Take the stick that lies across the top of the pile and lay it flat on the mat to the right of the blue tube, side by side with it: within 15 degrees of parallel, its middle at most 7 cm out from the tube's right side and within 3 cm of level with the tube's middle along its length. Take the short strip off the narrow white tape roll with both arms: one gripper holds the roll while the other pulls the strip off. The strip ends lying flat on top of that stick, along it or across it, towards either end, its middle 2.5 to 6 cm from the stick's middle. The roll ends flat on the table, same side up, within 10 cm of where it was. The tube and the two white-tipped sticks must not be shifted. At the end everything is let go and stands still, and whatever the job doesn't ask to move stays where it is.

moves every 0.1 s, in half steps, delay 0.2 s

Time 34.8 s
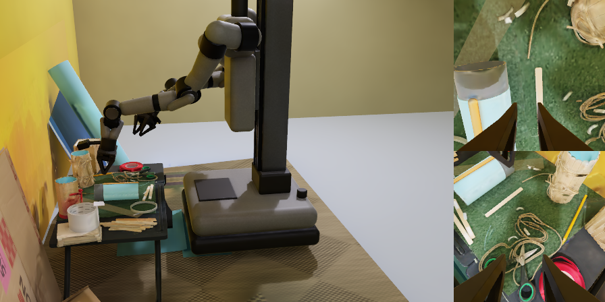C520 R407661741455565439419499559033e508607804 L385681689480598499492499600019e467604690

L547490433500524500500
L551496433500522502500
L553498438499522506500
L560508443499522504500
L566512442500522502500
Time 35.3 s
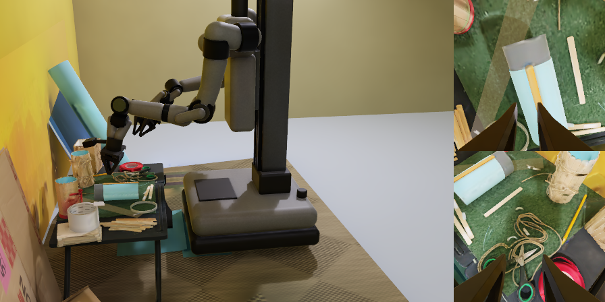C520 R407662741455565439419499559033e508607803 L395676673478597504513499599019e481614669

L562508443501524504500
L556502444501526508500
L559506447501526506500
L561506449503524505500
L561506449501524504500
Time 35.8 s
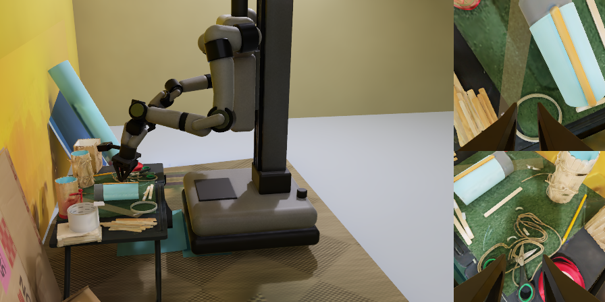C520 R407662741455565439419499559033e508607803 L409677660474596510533499594019e498616647

L551514449501522506500e560468433
L544524465501520504500e547472449
L536524465500516502500
L527516474500514502500
L514506486500508502500
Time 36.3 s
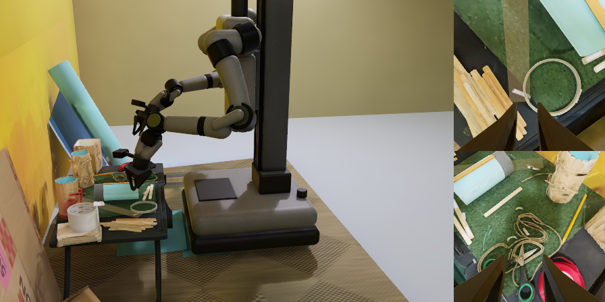C520 R407662741455565439419499559033e508607803 L421681650472594517550499587019e512611633

L504510499
L495514507
L493516505
L493514503
L490508500
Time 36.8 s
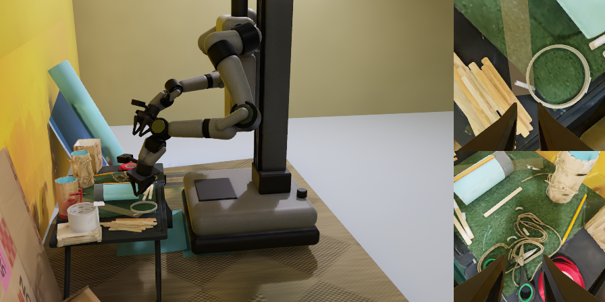C520 R407662741455565439419499559033e508607803 L423685648472594519554499584019e515609631

L490508500
L491512503
L494508501
L494500497
L494496497
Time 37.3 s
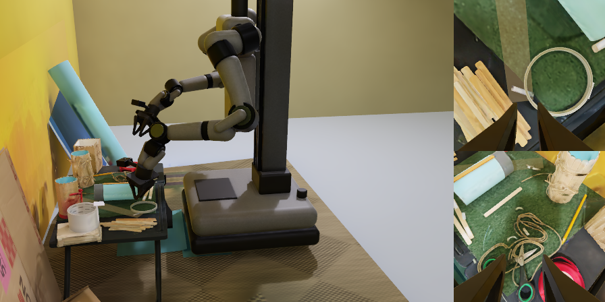C520 R407662741455565439419499559033e508607803 L423689649472594519554499584019e514610632

L494496497
L496498497
L496498497
L498498498
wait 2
L491520503
L485544508500498500500
L486550514
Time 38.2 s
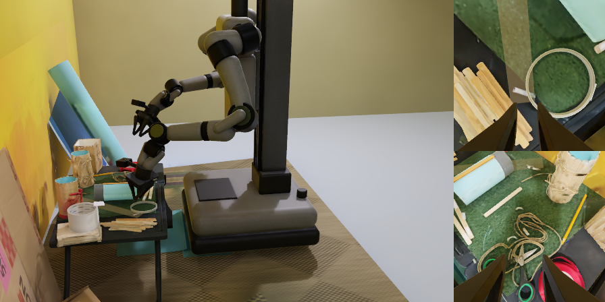C520 R407662741455565439419499559033e508607803 L422689648472594518554500584019e513611633

L483542516502496500500
L482528509
L487522506
Re494490509 L493510505500500500481
Re494490509 L498502502500500500481
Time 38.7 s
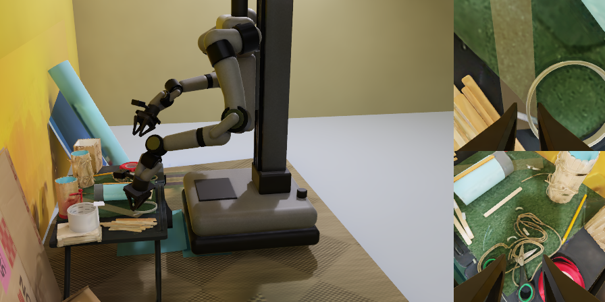C520 R407662741455565439419499559033e508607803 L418700650472594518552500585019e508614639

L500498500500500500492
L500498498
hold
hold
hold
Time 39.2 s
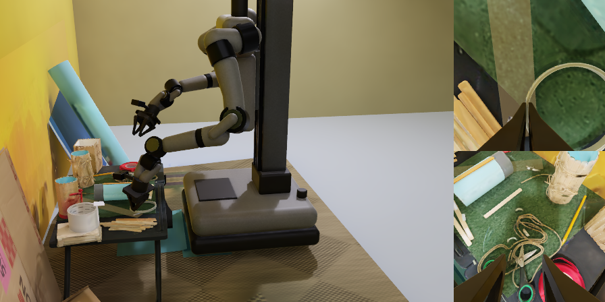C520 R407662741454564438419499559033e507606804 L418701651472594518552500585003e507615640

hold
L500472498
L500448498
L495436503507494497498
L497442504513488494498
L492460509522482489498
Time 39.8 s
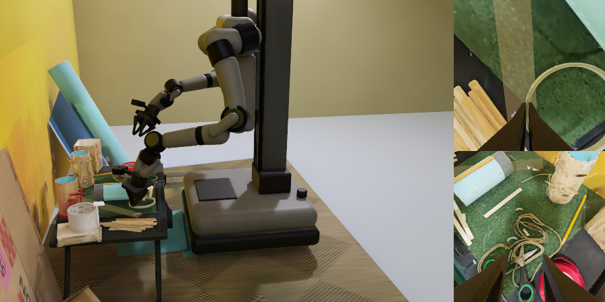C520 R407662741455564438419499559033e507606804 L417696651471594518552500586003e508614638

L488476512526478488498
R503494470500492500500e478488509 L487486516527476486498
R505490442498484500500e463488506 L488488522529476486498
R506484426498480500500 L489488520524478488498
R501484431502480502500 L490488515520482491498
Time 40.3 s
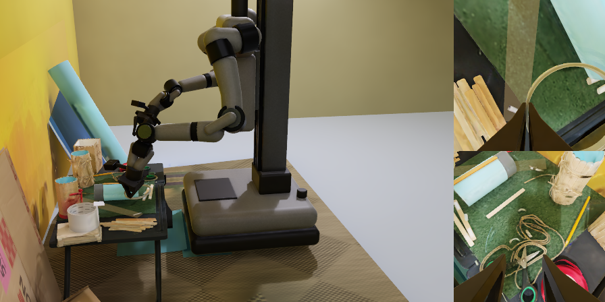C520 R408662737457564437417500556033e505606804 L415689651476593529535481592003e504614639

R504486428500480500500 L491490517520484491498
R499490453500488500500 L496494512515490494498
R497488453500488502500 L494492511515490494498
R504490440502484500500e460498485 L494490513517488493498
R511486421498480498500e453500480 L490488513520484491498
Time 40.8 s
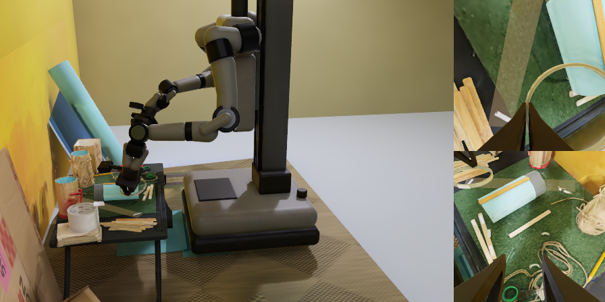C520 R409659722466564431410499543033e496606803 L412687653477590538521467592003e500615643

R497484453500488502500 L492490513515490494498
R495486455500488502500 L494490513515490494498
R504492438500482500500 L495490515518486491498
R509486418498478498500 L492488515520484491498
R498484447500488500500 L492488515515490494498
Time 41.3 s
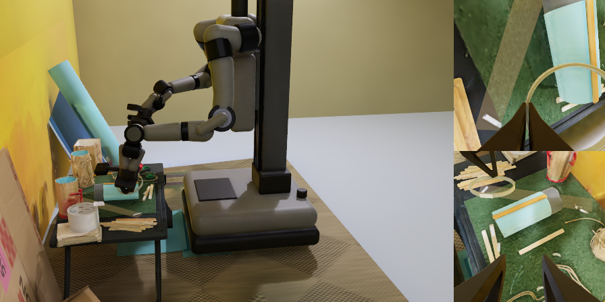C520 R411658708476564427405499531033e488606799 L411686654478586545508456589003e496615645

R496494451500490502500 L492490513513490494498
R501508445500490500500 L492490511515488492498
R506508440498490498500 L492490513515488494498e484490499
R498496449498492500500 L492488513515490496498e488492496
R497496467500494502500 L497494504507494497498
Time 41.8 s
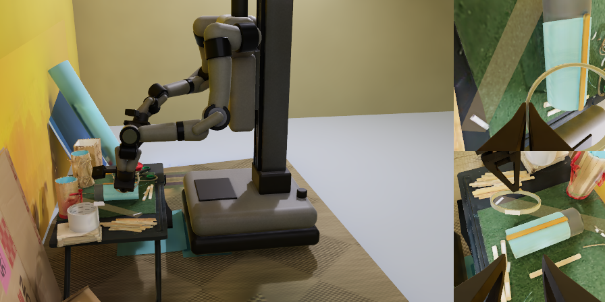C520 R412659694485565425402500521033e481609791 L409685656478582552496446584003e491615648

R500502474 L500494500507494497498
R502510478 L499494508507496497498
R500510478 L497494506507496497498
R499504480 L497492508507496497498
R499502482 L497492506507496497498
